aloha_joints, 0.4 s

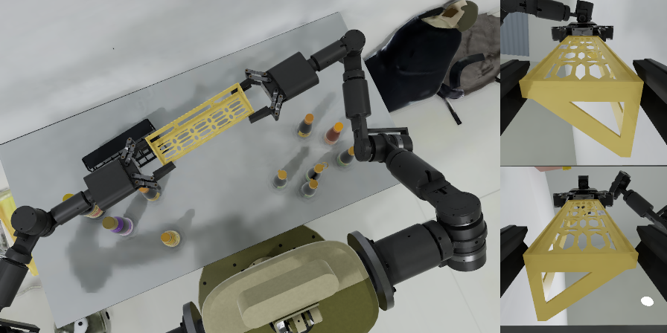R joints -53 90 111 -58 79 116 102, 466 -91 335, -15 99 1, -98 -15 15, 73. L joints -121 -42 143 -104 -149 36 -91, 433 124 336, 16 -99 2, 98 16 -14, 69. Camera 121 34 1503, 17 -7 -98, -39 -92 0
[-2.112, -0.732, 2.502, -1.814, -2.598, 0.636, -1.587, 0.89, -0.920, 1.565, 1.939, -1.006, 1.385, 2.033, 1.775, 0.94]

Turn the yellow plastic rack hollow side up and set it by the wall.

[-2.112, -0.732, 2.502, -1.814, -2.598, 0.636, -1.587, 0.66, -0.894, 1.563, 1.921, -1.025, 1.366, 2.035, 1.814, 1.00]
